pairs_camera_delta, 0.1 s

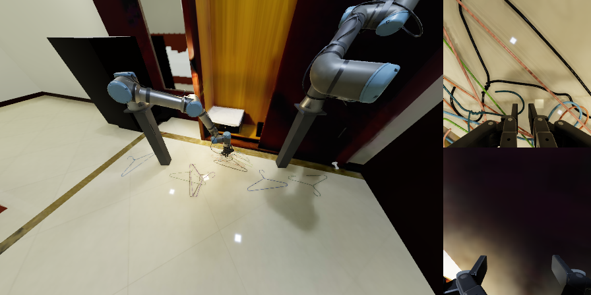R 729 -687 755, -12 -23 96, 99 0 12, 87. L 55 98 1396, 1 73 68, -92 27 -29, 18. Camera 1075, 0 -73 -68

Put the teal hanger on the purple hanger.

L: position x=-2 y=+1 z=+0 rotation rx=+0.1 ry=-0.1 rz=+0.0 grip=+1
